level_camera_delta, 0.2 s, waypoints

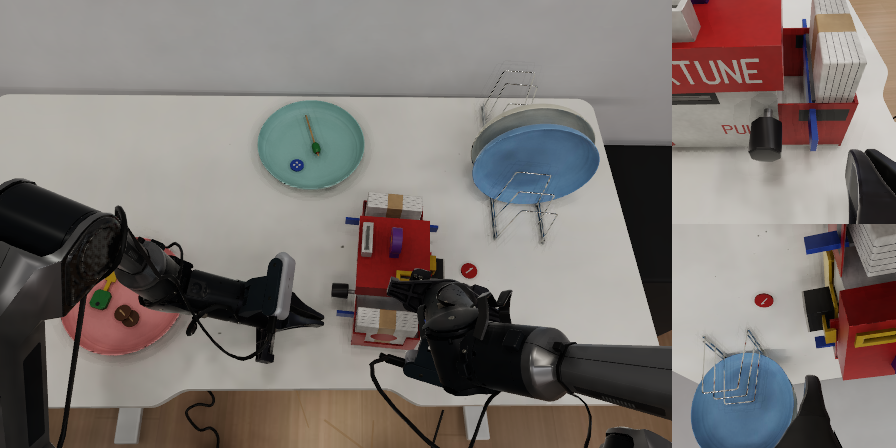R 156 672 240, 13 81 58, -96 -5 28, 48. L -15 768 223, 85 53 -6, -8 0 -100, 3. Camera 854, 2 90 44, 100 -2 0

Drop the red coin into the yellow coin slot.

R532515546495520532498 L500500501500500501501
